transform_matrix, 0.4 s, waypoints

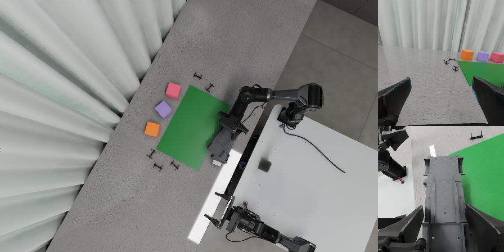R 263 -26 102, -4 70 -72, 95 -20 -25, 67. L 186 293 95, 100 1 -6, 2 -100 8, 99. Camera 364 188 1327, 6 -14 -99, -89 -45 1
right matrix: 0.317 0.948 -0.042 0.263 0.690 -0.200 0.696 -0.026 0.651 -0.249 -0.717 0.102; gripper: 0.067
left matrix: 0.058 0.018 0.998 0.186 0.078 -0.997 0.014 0.293 0.995 0.077 -0.059 0.095; gripper: 0.099

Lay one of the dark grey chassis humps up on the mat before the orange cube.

right matrix: 0.840 0.540 0.055 0.285 0.218 -0.428 0.877 -0.025 0.497 -0.724 -0.477 0.153; gripper: 0.056
left matrix: 0.373 0.012 0.928 0.218 0.565 -0.796 -0.217 0.237 0.736 0.605 -0.304 0.169
